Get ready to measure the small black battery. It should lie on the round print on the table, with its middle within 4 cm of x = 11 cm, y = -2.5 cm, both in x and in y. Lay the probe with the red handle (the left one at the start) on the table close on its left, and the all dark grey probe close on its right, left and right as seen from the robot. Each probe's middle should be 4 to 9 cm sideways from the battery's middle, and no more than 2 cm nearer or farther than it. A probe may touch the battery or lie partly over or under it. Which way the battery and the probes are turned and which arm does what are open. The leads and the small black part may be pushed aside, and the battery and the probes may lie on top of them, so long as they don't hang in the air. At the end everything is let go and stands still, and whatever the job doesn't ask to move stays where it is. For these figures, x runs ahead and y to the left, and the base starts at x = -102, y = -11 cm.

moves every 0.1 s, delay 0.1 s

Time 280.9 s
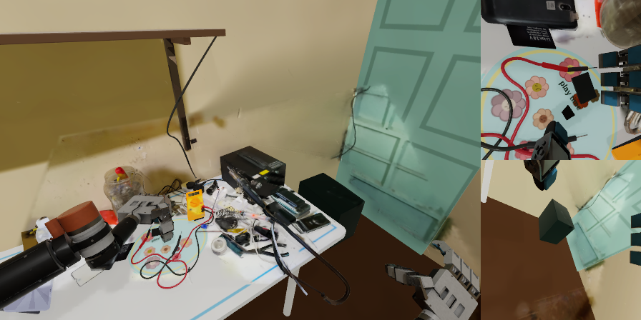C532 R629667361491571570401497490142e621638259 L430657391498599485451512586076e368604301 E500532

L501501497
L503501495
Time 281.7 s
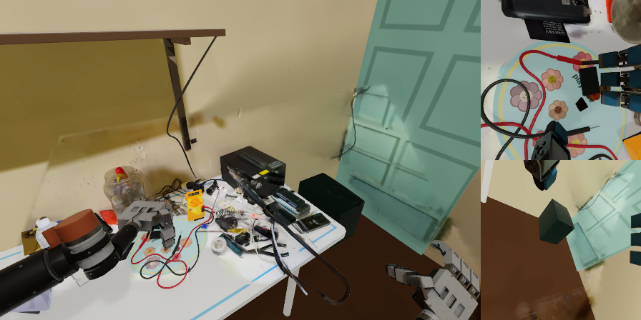C532 R629667361491571570401497490142e621638259 L434657384498599485451512586076e367606299 E500532

L505500487
L505500487
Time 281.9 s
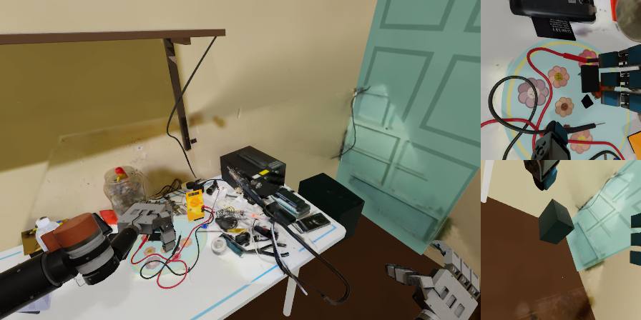C532 R629667361491571570401497490142e621638259 L435657381498599485451512586076e367607299 E500532

L505501487
L505501487
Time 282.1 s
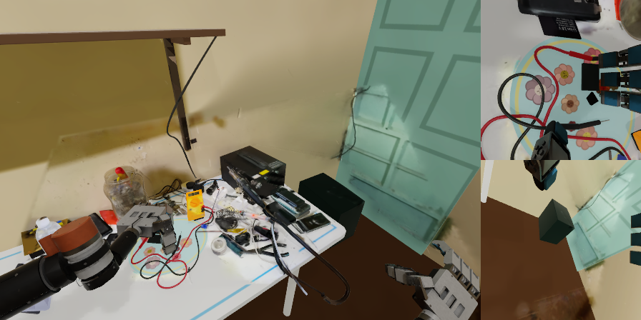C532 R629667361491571570401497490142e621638259 L435657378498599485451512586076e367608298 E500532

L504500490
L504500493
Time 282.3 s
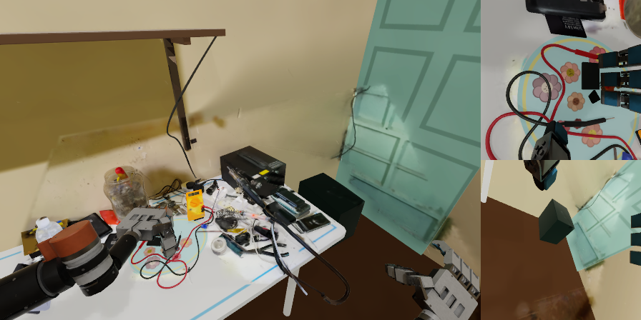C532 R629667361491571570401497490142e621638259 L436657376498599485451512586076e367608298 E500532

L502497497
L501494500
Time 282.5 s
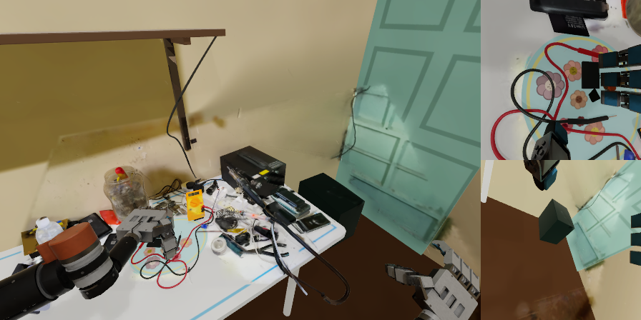C532 R629667361491571570401497490142e621638259 L437657375498599485451512586076e367608297 E500532

L498491504500501500500
L495490507500502499500
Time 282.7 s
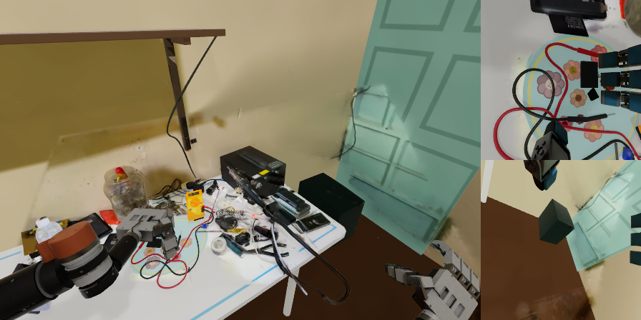C532 R629667361491571570401497490142e621638259 L437656375498599485451513587076e367608298 E500532

L494489508500502499500
L495491505501502499500
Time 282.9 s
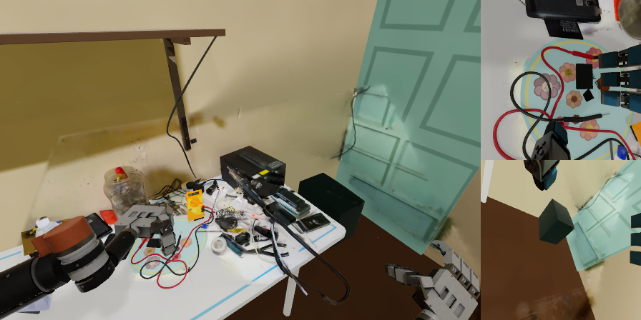C532 R629667361491571570401497490142e621638259 L436653376499599484453513587076e365606298 E500532

L495491506501502499460e491488504
L494491507500502499460e490485505
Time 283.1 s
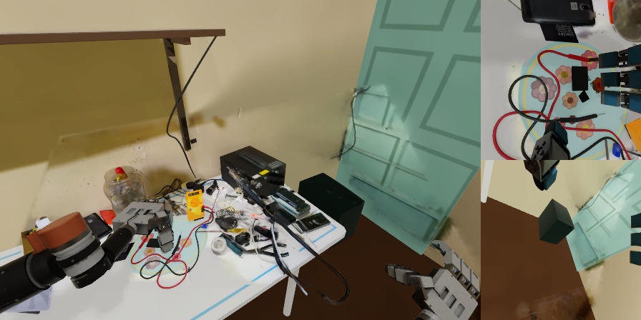C532 R629667361491571570401497490142e621638259 L435652378499599485455513588053e363604299 E500532

L493489509501502500509
L493490508501503499500
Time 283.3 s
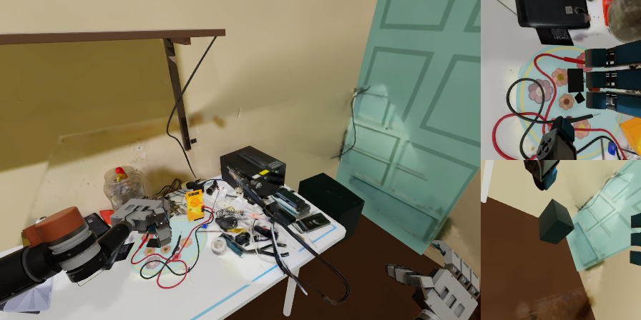C532 R629667361491571570401497490142e621638259 L434649379500599485456513589034e361601300 E500532

L493490508500503499500
L493490508500502499500
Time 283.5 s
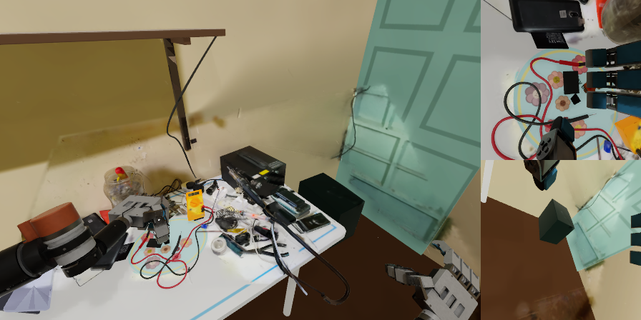C532 R629667361491571570401497490142e621638259 L433648381500599486458513590034e359599300 E500532

L497494505
L498499501
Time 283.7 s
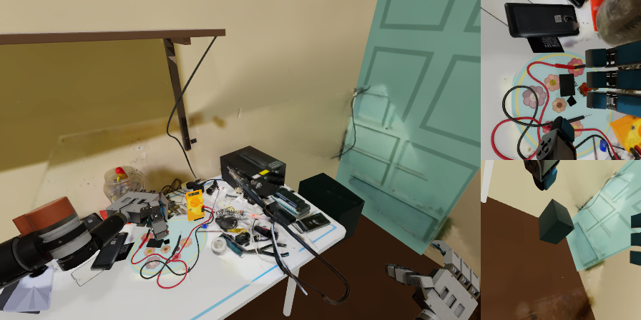C532 R629667361491571570401497490142e621638259 L432646382501599486460513591034e357597300 E500532

hold
hold
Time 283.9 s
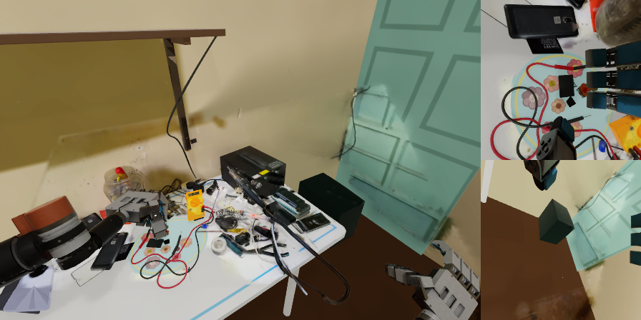C532 R629667361491571570401497490142e621638259 L431646382501599486460513591034e357597300 E500532

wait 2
L495501499500501501500
L489503498500503501500
L486503497501503501500
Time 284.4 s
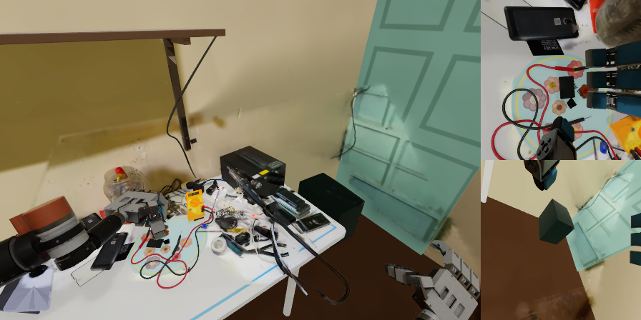C532 R629667361491571570401497490142e621638259 L430646382500599486461513591034e356597300 E500532

L486505497501502501500
L488508497500503500500
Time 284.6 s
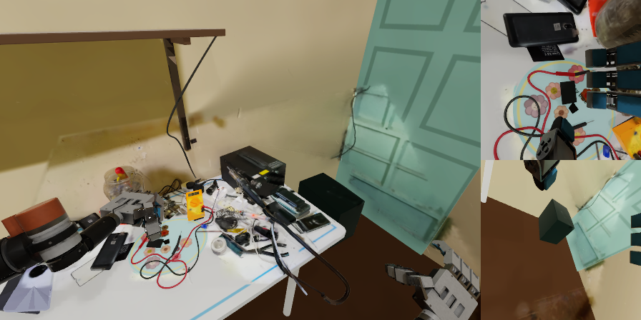C532 R629667361491571570401497490142e621638259 L427647381499599487463512592035e352596298 E500532

L489508498
L490509498500502501500
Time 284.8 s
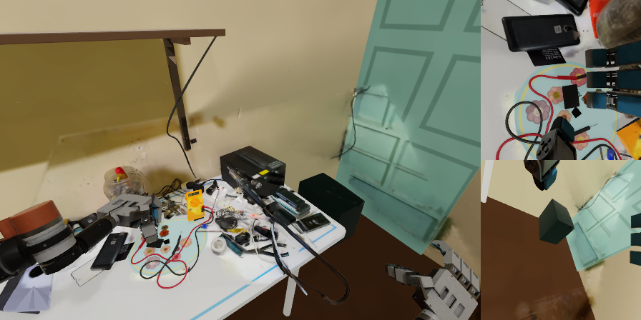C532 R629667361491571570401497490142e621638259 L425648381499599487465512593035e350596297 E500532

L491511498
L491512498500502500500
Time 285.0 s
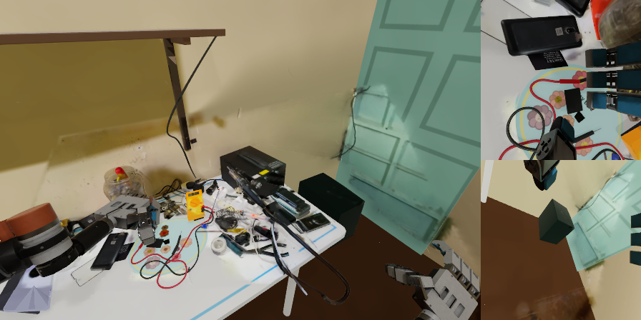C532 R629667361491571570401497490142e621638259 L423650380498599487466512593035e348596296 E500532

L493513498
L495514499
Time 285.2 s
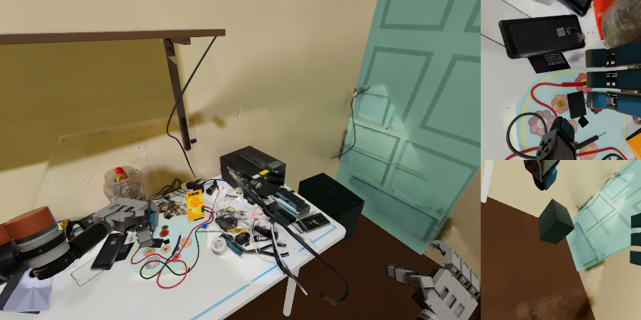C532 R629667361491571570401497490142e621638259 L421653380498599487468512594035e347597294 E500532

L496514499
L497509499500501501500
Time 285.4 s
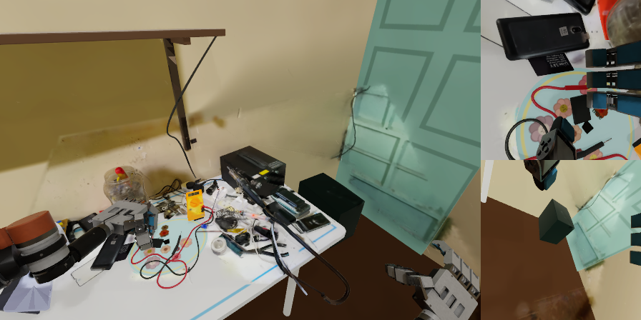C532 R629667361491571570401497490142e621638259 L420656380498599487468512594035e347598293 E500532

L499506499
L500506500
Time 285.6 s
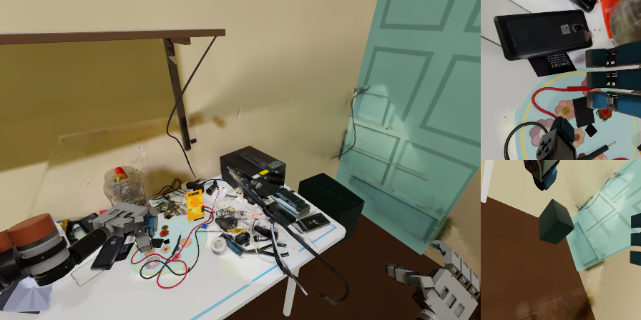C532 R629667361491571570401497490142e621638259 L420657380497599487468512594035e347599293 E500532

L500505500
L500503500
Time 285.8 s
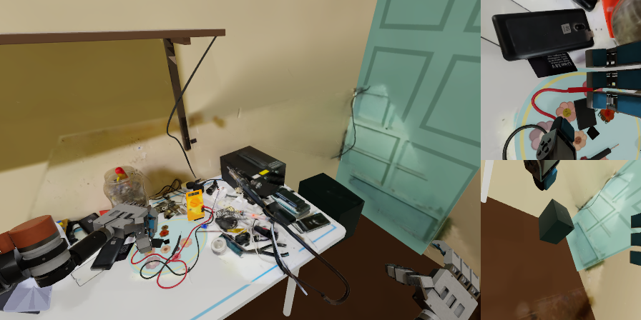C532 R629667361491571570401497490142e621638259 L420658380497599487468511594035e347600293 E500532

L500502500
L500502500
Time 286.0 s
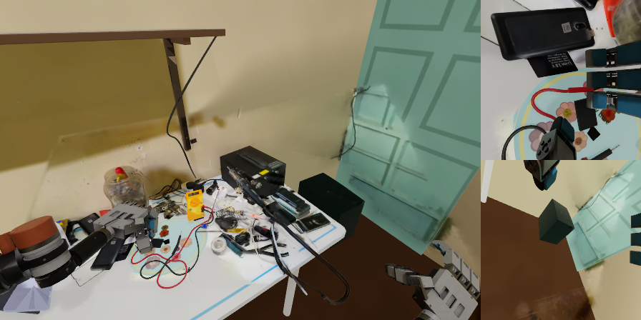C532 R629667361491571570401497490142e621638259 L420659380497599487468511594034e347600293 E500532

L499502498
L499501496
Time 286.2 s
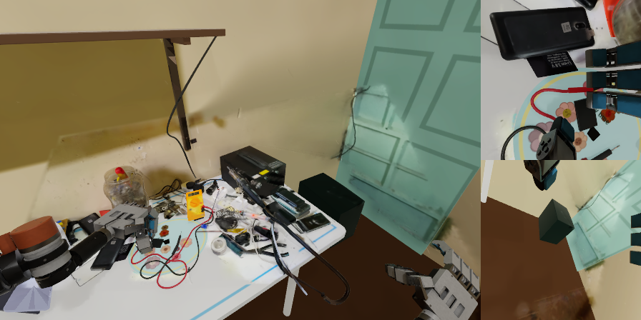C532 R629667361491571570401497490142e621638259 L420659380497599487468511594034e347600292 E500532

L497501493
L496501491
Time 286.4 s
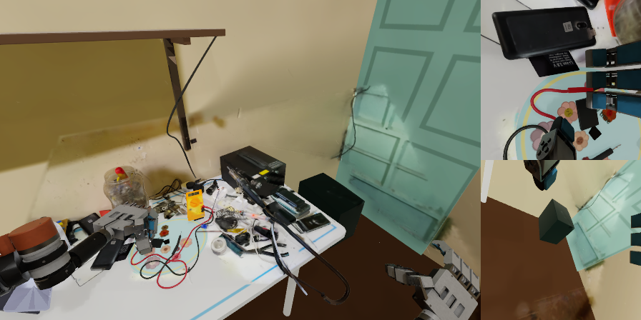C532 R629667361491571570401497490142e621638259 L420659379497599487469511594034e346600292 E500532

L496501490
L496501490
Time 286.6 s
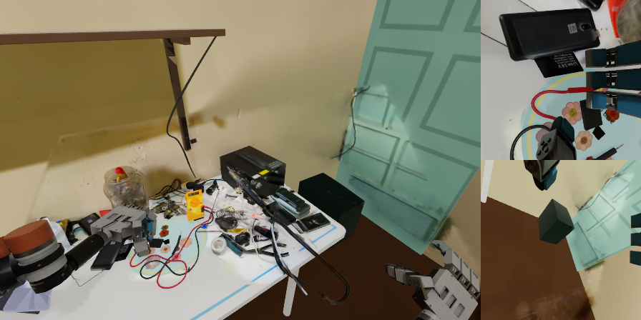C532 R629667361491571570401497490142e621638259 L419659377497599487469511594034e345600291 E500532

L496501492
L497501495
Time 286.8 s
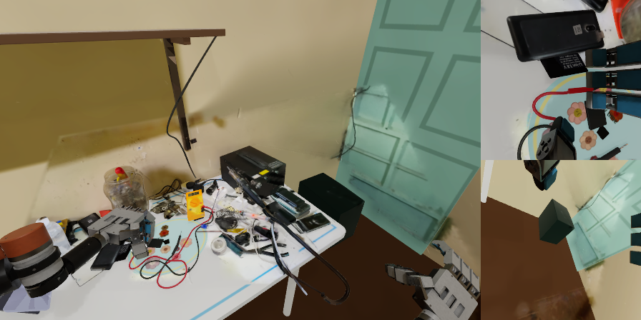C532 R629667361491571570401497490142e621638259 L418659375497599487469511594034e344600290 E500532

L498498497
L499495499
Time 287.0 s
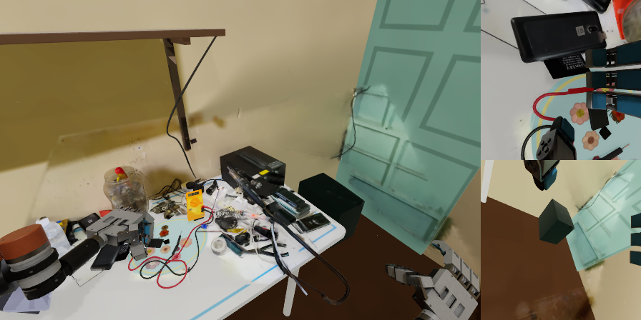C532 R629667361491571570401497490142e621638259 L418659374497599487468511594034e343600290 E500532

L503491502500499500500e501490507
L506489503500498499500e504489509
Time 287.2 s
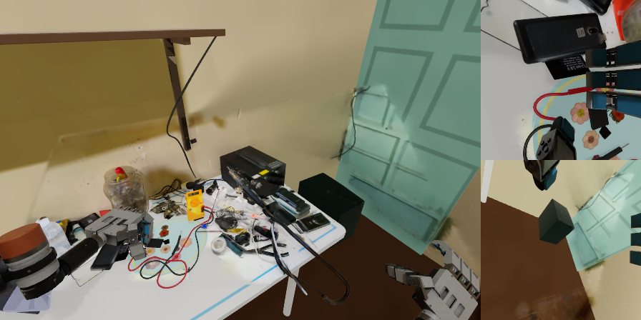C532 R629667361491571570401497490142e621638259 L418658374497599487468512594034e343599290 E500532

L507487504
L504492503500499500500
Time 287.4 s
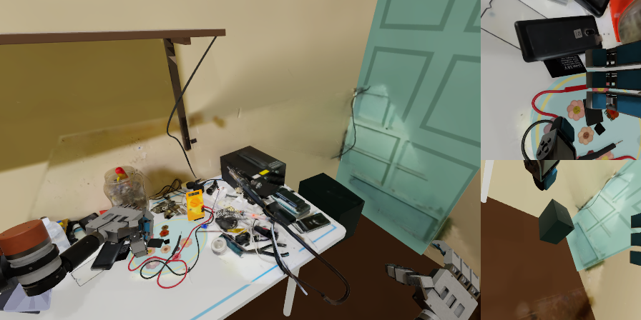C532 R629667361491571570401497490142e621638259 L419655375498599487467512594034e344597292 E500532

L505492503500498500540
L507490503500498500540
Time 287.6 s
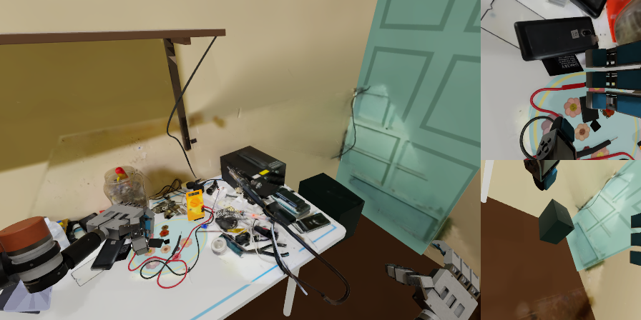C532 R629667361491571570401497490142e621638259 L420654375498599487466512593044e345596293 E500532

L508488504500498500540
L508488505500498500540
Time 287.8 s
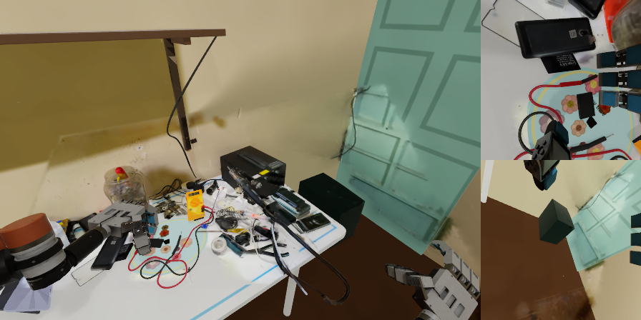C532 R629667361491571570401497490142e621638259 L421652376498599486464512593077e346596294 E500532

L508488505501498499540
L506491503501498499538
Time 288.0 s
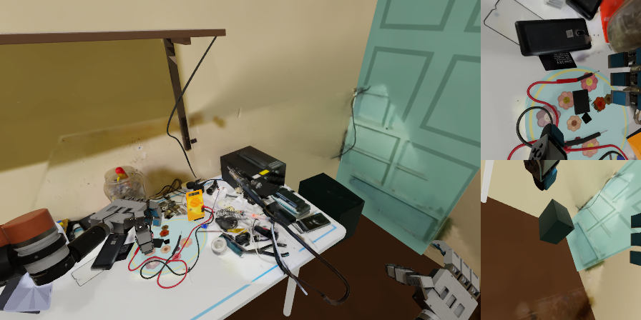C532 R629667361491571570401497490142e621638259 L423649377499599486463512592109e348595296 E500532

L506492503500498500523
L507490505500498500509
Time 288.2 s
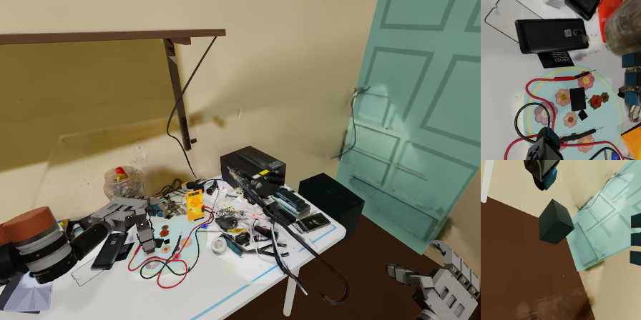C532 R629667361491571570401497490142e621638259 L424648377499599487461512591134e349595297 E500532

L508488505500497500500
L509488504
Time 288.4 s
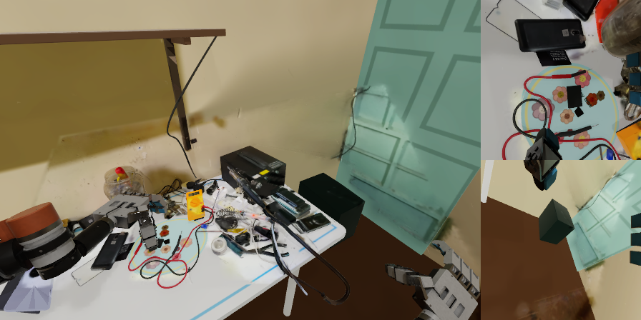C532 R629667361491571570401497490142e621638259 L425645378499599487460512591138e351594298 E500532

L509489505500498499500
L507491504
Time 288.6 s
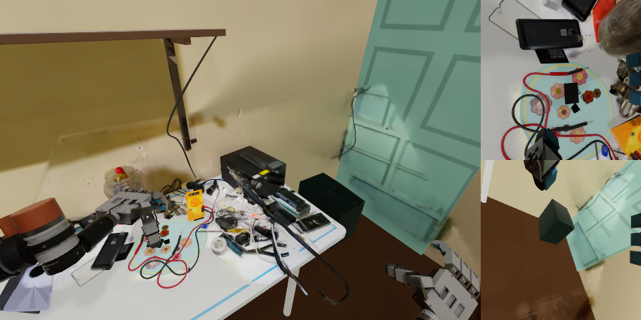C532 R629667361491571570401497490142e621638259 L427643379500599487458512590138e353594300 E500532

L507490504500498500500
L508489505500497500500
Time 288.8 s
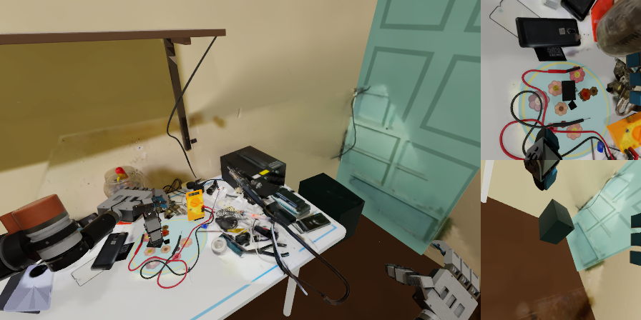C532 R629667361491571570401497490142e621638259 L428641380500599487457512589138e355593301 E500532

L509489505500497500500e513505504
L509489505500498500500e513507503
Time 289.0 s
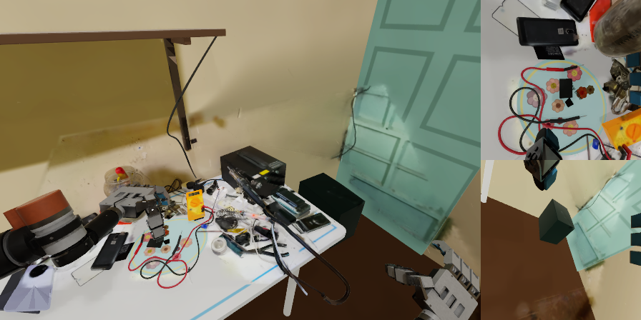C532 R629667361491571570401497490142e621638259 L430639381500599487455512588138e357593302 E500532

L509490504500498499500
L508491504500497499500
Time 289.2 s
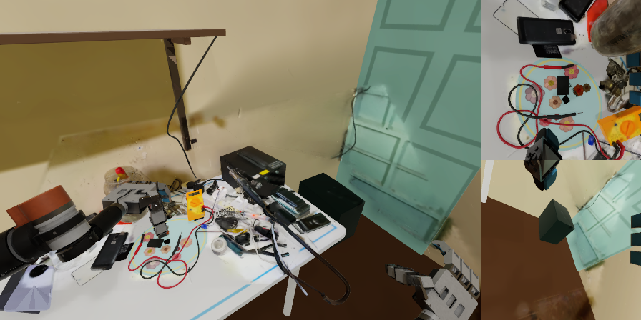C532 R629667361491571570401497490142e621638259 L432636382501599487453512588138e360594303 E500532

L505495502
L502498500
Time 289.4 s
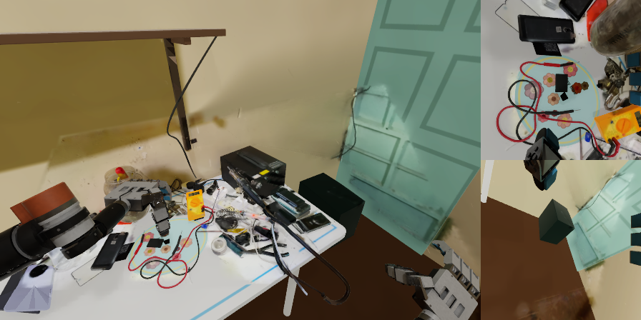C532 R629667361491571570401497490142e621638259 L433635383501599486452513587138e362594303 E500532

hold
hold
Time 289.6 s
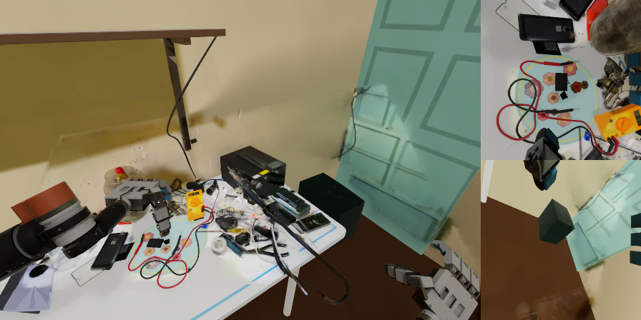C532 R629667361491571570401497490142e621638259 L434635383502599486452513587138e363594304 E500532

hold
hold
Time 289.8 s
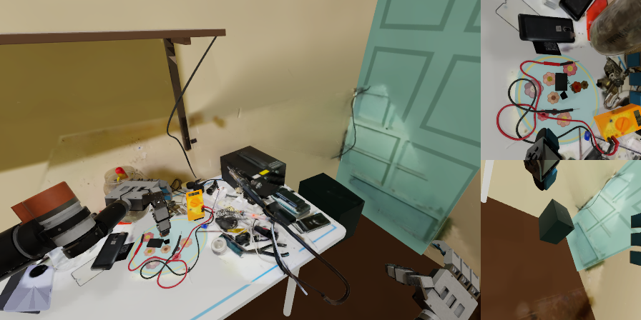C532 R629667361491571570401497490142e621638259 L434635383502599486452513587138e363594304 E500532

hold
hold
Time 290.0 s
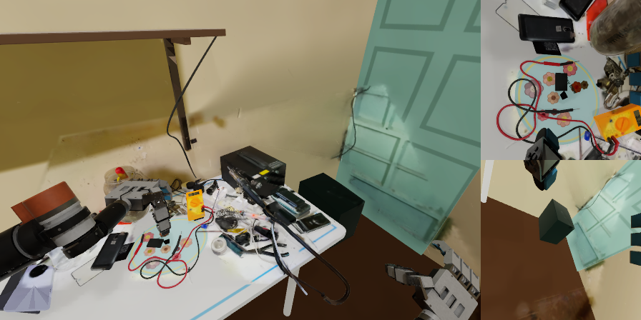C532 R629667361491571570401497490142e621638259 L434635383502599486452513587138e363594304 E500532

hold
hold
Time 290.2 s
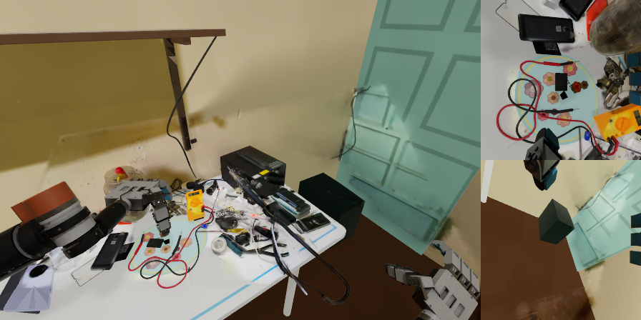C532 R629667361491571570401497490142e621638259 L434635383502599486452513587138e363594304 E500532

hold
hold
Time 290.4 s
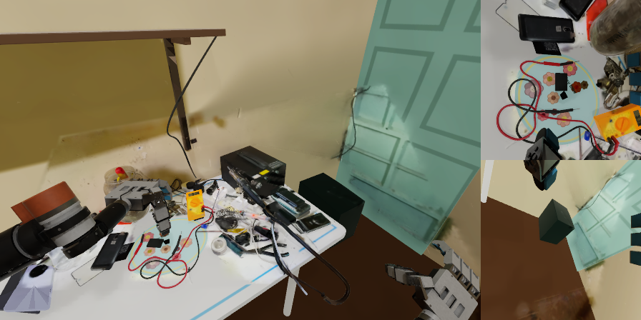C532 R629667361491571570401497490142e621638259 L434635383502599486452513587138e363594304 E500532

hold
hold
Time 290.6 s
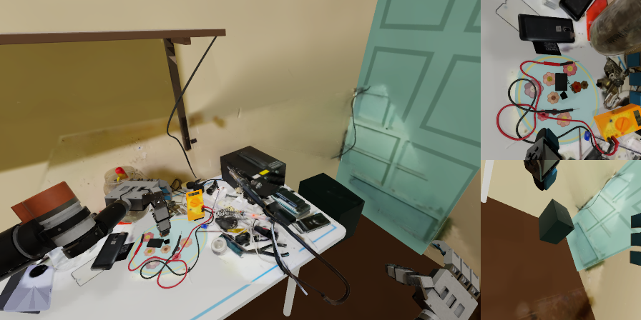C532 R629667361491571570401497490142e621638259 L434635383502599486452513587138e363594304 E500532

done
